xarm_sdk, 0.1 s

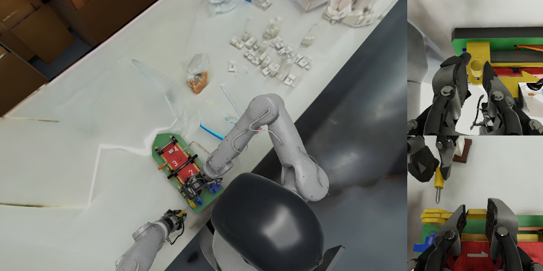R 304 76 121, 13 86 -49, 99 -15 1, 24. L 256 153 105, -7 -49 -87, 99 -14 0, 13. Camera 209 44 1186, 20 -22 -95, -74 -68 0
right.set_servo_cartesian([304.4, 76.3, 121.0, 179.2, -60.5, 82.1])
right.set_gripper_position(171)
left.set_servo_cartesian([256.2, 152.6, 104.6, -180.0, 29.7, 81.9])
left.set_gripper_position(94)

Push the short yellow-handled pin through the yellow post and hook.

right.set_servo_cartesian([304.2, 76.3, 121.1, 179.1, -60.5, 82.2])
right.set_gripper_position(127)
left.set_servo_cartesian([255.7, 148.7, 105.4, -180.0, 30.1, 81.4])
left.set_gripper_position(0)
